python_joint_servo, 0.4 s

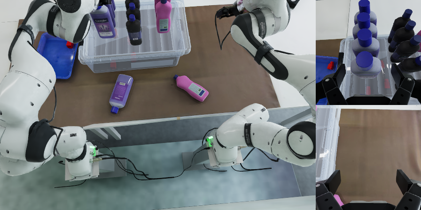R joints 28 -41 -22 -134 -21 125 15, 479 -405 377, 50 4 -87, 3 -100 -2, 88. L joints 1 -23 -26 -123 10 146 -27, 571 189 428, 73 -1 -69, -4 -100 -2, 87. Camera -195 -29 1110, 35 -2 -94, -9 -100 -1
right.servo_j([0.496, -0.718, -0.385, -2.342, -0.360, 2.185, 0.253])
right.gripper.move(0.088)
left.servo_j([0.015, -0.409, -0.448, -2.141, 0.175, 2.553, -0.479])
left.gripper.move(0.087)

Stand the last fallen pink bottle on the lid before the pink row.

left.servo_j([-0.228, -0.482, -0.310, -2.241, 0.022, 2.518, -0.099])
